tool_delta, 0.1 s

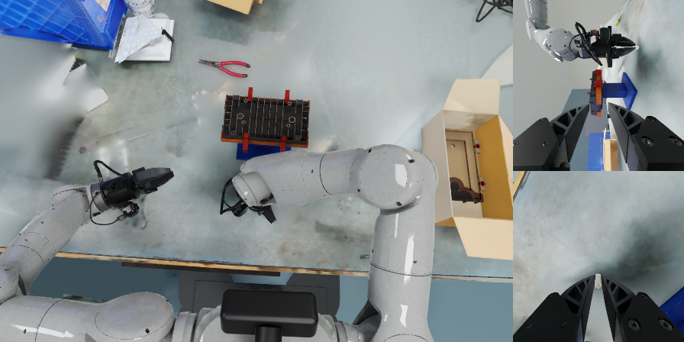R 10 1004 222, 0 100 0, -56 0 83, 10. L -236 877 278, 94 0 35, 0 100 0, 40. Camera 1038, 0 95 31, 100 0 0

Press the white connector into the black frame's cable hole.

R497503463500500500490 L500500500500500500501
